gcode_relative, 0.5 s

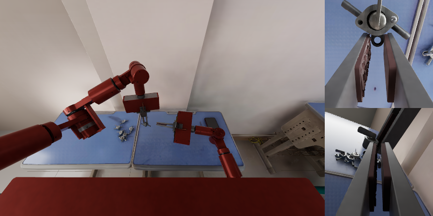R 445 18 137, 22 97 -7, 91 -18 38, 3. L 473 95 125, -12 -2 -99, -16 99 0, 11. Base. Head 0 48. Camera 111 -2 637, 67 0 -74, 0 -100 0

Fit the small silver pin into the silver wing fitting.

T1 G91 G1 X2.0 Y9.3 Z2.4 A2.2 B8.9 C-0.4 S0.0
T2 G91 G1 X0.0 Y0.0 Z0.0 A0.0 B0.1 C-0.1 S0.0
